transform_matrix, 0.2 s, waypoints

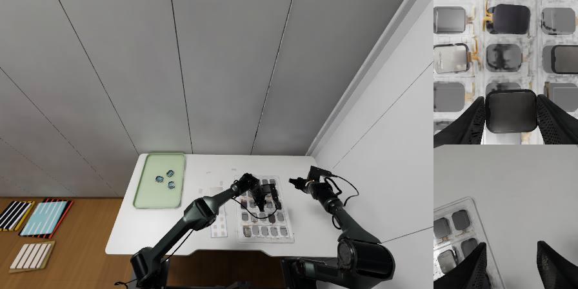R 349 -382 187, 56 -16 -82, -34 -94 -5, 43. L 313 -204 67, 0 -45 -89, -100 -4 2, 42. Camera -78 52 977, 65 0 -76, 1 -100 1
right matrix: 0.758 -0.339 0.557 0.349 -0.304 -0.939 -0.158 -0.382 0.577 -0.050 -0.815 0.187; gripper: 0.043
left matrix: 0.042 -0.999 -0.003 0.313 -0.892 -0.036 -0.451 -0.204 0.451 0.021 -0.892 0.067; gripper: 0.042

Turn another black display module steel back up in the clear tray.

right matrix: 0.781 -0.341 0.524 0.346 -0.305 -0.939 -0.156 -0.382 0.545 -0.038 -0.837 0.183
left matrix: 0.024 -1.000 0.005 0.310 -0.894 -0.024 -0.447 -0.205 0.447 0.006 -0.895 0.053; gripper: 0.034
